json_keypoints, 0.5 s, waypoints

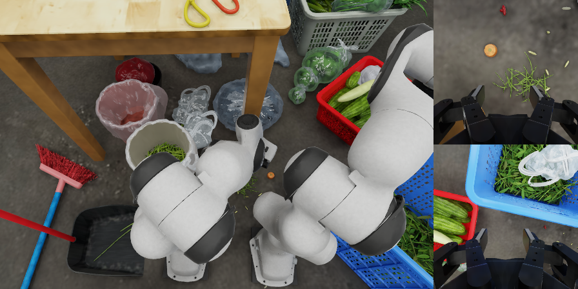R 334 -498 464, 0 0 -100, -83 56 0, 49. L 284 -87 139, 0 -18 -98, -90 44 -8, 62. Camera -174 43 1146, 48 3 -88, 5 -100 0
{"right": {"points": [333.7, -498.0, 584.4, 362.6, -517.9, 464.5, 305.1, -478.9, 464.3]}, "left": {"points": [284.2, -65.0, 257.2, 247.1, -69.0, 136.1, 320.4, -104.6, 142.4]}}

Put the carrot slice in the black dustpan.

{"left": {"points": [301.4, -135.1, 205.7, 263.4, -141.1, 84.9, 336.3, -177.3, 91.4]}}
